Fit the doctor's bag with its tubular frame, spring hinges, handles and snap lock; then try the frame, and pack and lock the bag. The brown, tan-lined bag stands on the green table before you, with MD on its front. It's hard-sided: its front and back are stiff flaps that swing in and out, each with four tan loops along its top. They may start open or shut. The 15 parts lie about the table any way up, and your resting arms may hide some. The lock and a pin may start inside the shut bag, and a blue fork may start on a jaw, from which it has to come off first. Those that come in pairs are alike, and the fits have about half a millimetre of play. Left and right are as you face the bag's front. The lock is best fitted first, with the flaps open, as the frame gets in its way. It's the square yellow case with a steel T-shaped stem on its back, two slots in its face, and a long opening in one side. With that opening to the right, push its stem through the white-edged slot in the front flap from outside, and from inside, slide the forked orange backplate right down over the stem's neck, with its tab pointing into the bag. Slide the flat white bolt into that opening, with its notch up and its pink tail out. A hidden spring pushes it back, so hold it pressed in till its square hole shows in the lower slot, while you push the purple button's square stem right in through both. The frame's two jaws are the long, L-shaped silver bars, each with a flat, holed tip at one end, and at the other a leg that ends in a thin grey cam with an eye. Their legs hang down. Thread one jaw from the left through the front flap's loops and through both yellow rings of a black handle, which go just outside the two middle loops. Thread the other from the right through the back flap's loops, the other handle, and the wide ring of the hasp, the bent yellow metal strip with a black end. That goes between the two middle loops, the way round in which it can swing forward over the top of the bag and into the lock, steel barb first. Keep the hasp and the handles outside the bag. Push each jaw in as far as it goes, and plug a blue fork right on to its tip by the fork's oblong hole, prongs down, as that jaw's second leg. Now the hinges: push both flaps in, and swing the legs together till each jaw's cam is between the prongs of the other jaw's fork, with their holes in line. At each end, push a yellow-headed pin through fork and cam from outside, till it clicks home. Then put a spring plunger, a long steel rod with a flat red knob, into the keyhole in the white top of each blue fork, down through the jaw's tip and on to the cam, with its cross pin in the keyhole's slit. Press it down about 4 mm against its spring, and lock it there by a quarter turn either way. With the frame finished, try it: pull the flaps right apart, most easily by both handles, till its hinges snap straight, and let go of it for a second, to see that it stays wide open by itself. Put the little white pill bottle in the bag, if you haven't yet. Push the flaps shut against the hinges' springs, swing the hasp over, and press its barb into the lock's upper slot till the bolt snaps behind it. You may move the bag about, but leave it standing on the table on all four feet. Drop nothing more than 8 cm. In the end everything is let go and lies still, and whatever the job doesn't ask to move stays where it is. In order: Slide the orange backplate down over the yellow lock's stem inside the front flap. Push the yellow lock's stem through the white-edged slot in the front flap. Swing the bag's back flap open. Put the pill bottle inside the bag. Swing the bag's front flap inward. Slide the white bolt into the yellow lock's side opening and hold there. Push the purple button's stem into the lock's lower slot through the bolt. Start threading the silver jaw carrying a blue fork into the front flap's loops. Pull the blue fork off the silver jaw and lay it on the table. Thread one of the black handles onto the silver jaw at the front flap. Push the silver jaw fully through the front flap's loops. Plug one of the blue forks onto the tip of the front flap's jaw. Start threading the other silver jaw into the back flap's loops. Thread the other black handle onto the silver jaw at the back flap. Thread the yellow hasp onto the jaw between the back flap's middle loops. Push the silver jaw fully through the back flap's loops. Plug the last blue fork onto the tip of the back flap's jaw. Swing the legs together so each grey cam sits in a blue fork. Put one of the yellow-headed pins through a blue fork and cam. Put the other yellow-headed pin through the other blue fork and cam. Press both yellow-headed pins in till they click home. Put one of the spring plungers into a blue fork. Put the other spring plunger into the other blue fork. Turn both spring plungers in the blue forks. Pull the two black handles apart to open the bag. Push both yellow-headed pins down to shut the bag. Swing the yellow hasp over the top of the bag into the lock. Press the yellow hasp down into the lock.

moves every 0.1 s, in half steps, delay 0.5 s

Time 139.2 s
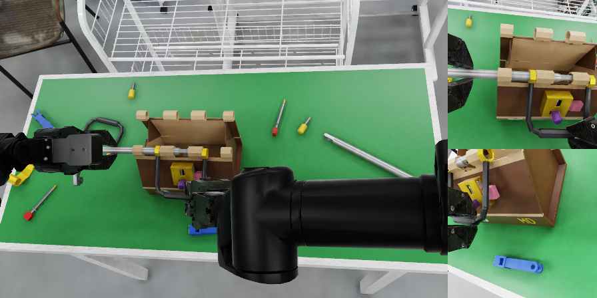C564 R452696311452580536496538408011e553610265 L415688336527588538494541409014e334620265

L496500502
L494500503
L494500503
L494500503
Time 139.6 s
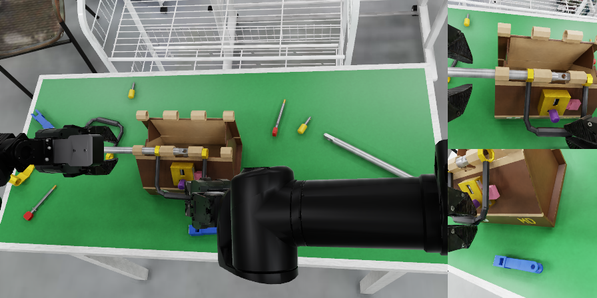C564 R452696311452580536496538408011e553610265 L416688336528588537494541409033e334620266

L494500503
L494502503
hold
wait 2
L493480491
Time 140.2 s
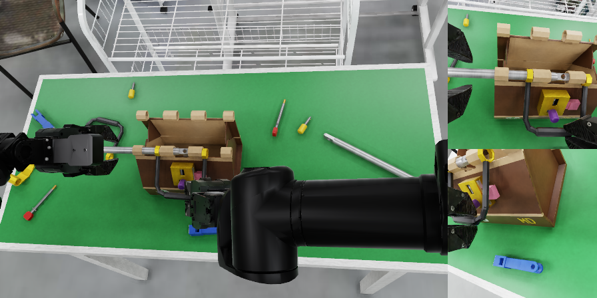C564 R452696311452580536496538408011e553610265 L416688336528588537494541409033e334620265

L488458481500500498500
L465464490501504488500
L440488503500508482500
L432504508498504484500
L436506507498506484500
L436504507498508482500
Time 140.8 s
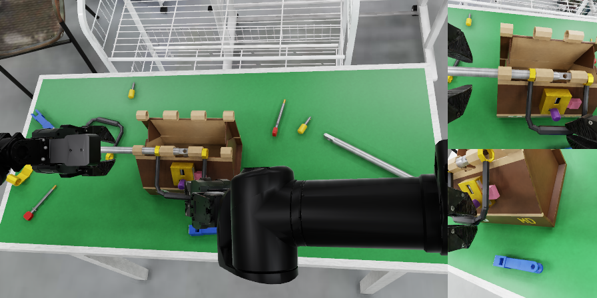C564 R452696311452580535496538408011e553610265 L414684334528589537494540409033e331618262

L430508508496504484500
L449516508497504488467
L460520507497502490467
L468520506497502492476
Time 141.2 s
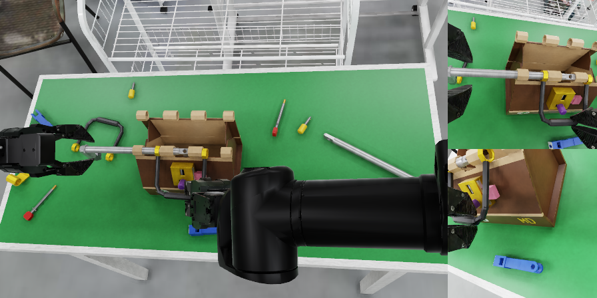C564 R452696311452580535496538408011e553610265 L405682335543584534493541409033e323613250

L476516505497502494494
L488518503
L500518504
L504518504
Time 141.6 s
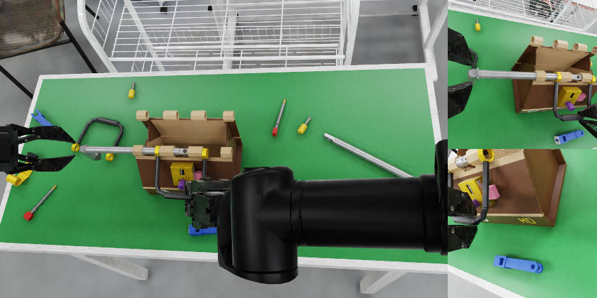C564 R452696311452580535496538408011e553610265 L394684336552579531493540409005e320611243

L505516506
L503516506
L504516504
L502512502
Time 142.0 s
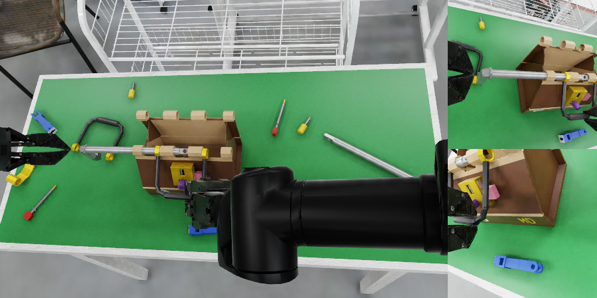C564 R452696311452580535496538408011e553610265 L391687338554578530493540408000e320611243

L502506500
hold
hold
hold
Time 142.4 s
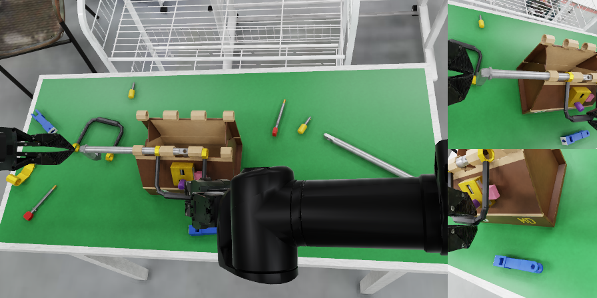C564 R452696311452580535496538408011e553610265 L392689339554578530494540408000e321613244

R500496504
R501492508
R501496508
R501500506
R501500506
R501500506
R501500506
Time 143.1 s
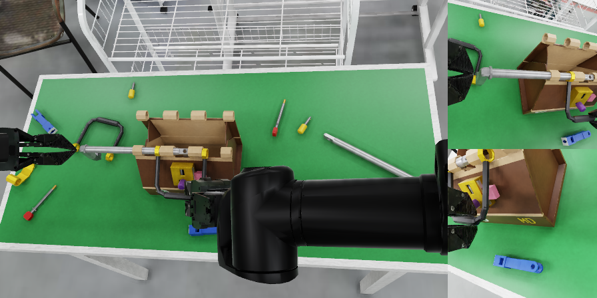C564 R452696311452581535496538407011e553610265 L392690339554578530493540408000e321613245

R501500506
R501500506
R501498506
R500498504
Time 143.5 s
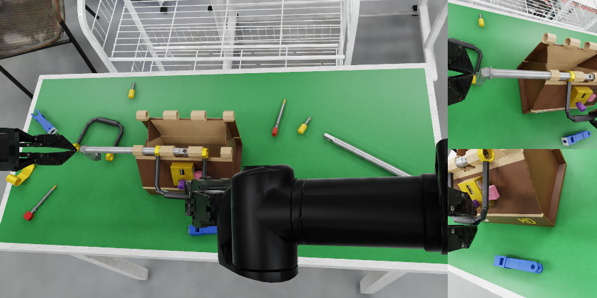C564 R452696312452581535496538407011e553609265 L392690339554578530493540408000e321613245

R500498504
R500498504
R500498504
R500498504
R503496506
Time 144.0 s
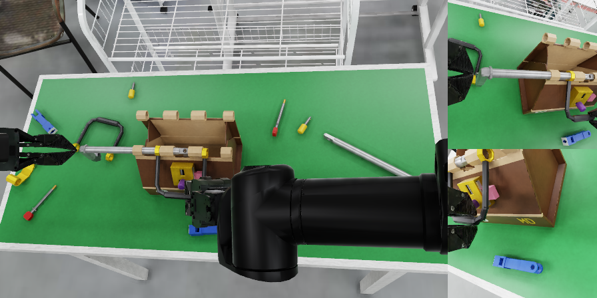C564 R452696312452581535496538407011e553610265 L392690339554578530493539408000e321613245

R503496508
R503496508
R503496508
R503496506
R503496506
R501496506
R501496506
R501496506
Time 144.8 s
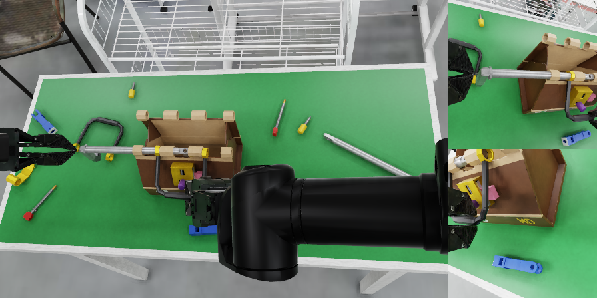C564 R452696312452581535496538407011e553609265 L392690339554578530493539408000e321613245

R501496506
R501496506
R500498504
R500498504
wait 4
L506500499
L512500499
L518500498
L518498498
L514498498
L518496500
L522496497
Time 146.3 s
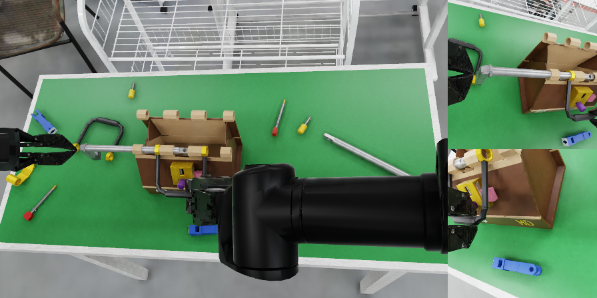C564 R453696312452581535496538408011e553609265 L393690339554579530494539408000e321613245

L526496497
L526496497
L524494495
L522494496
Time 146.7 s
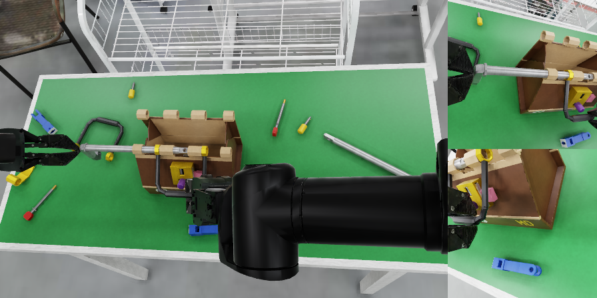C564 R453696313452580535496538408011e553609265 L394691339553579530494539408000e321614246

R498500496 L522494497
R498500496 L528494497
L524494497
R498500496 L522494497
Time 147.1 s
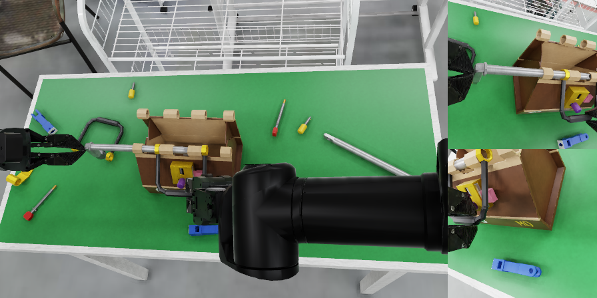C564 R453696313452580536496538408011e553609265 L397691339553579530494539408000e322614247

R498500496 L522494497
L524494497
L528494497
L524494497
